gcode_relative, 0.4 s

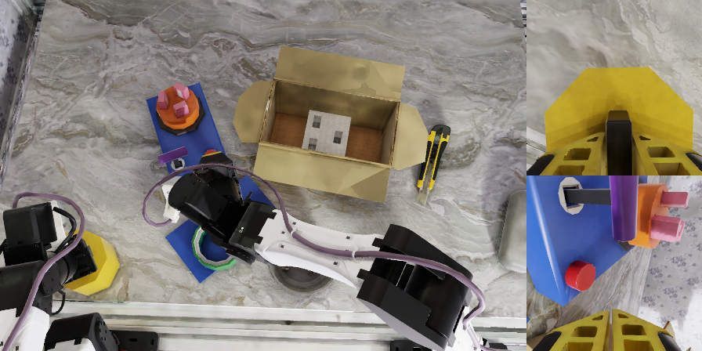R 326 115 113, 82 24 -53, 51 15 85, 0. L 150 352 93, 33 16 -93, 43 -90 -1, 14. Camera -3 -5 935, 35 3 -94, 4 -100 -2

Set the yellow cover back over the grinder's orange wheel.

T1 G91 G1 X-0.1 Y-0.2 Z-0.3
T2 G91 G1 X22.4 Y-11.2 Z43.4 A1.4 B-0.1 C-3.0 S0.0
